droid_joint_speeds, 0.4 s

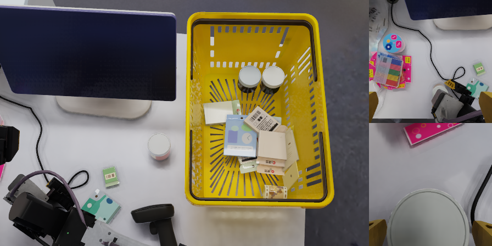R joints 74 150 127 -25 10 10, 203 314 46, 34 59 -73, 87 -50 0, 74. L joints 12 76 97 -83 6 11, 275 350 316, 46 1 -89, 0 -100 -1, 94. Camera 64 -38 1088, 33 4 -94, 12 -99 0

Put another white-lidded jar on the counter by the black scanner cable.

[0.02, -0.95, -1.10, 0.16, 0.39, 0.35, 0.21, 0.00, 0.00, 0.00, 0.00, 0.00, 0.00, 0.00]
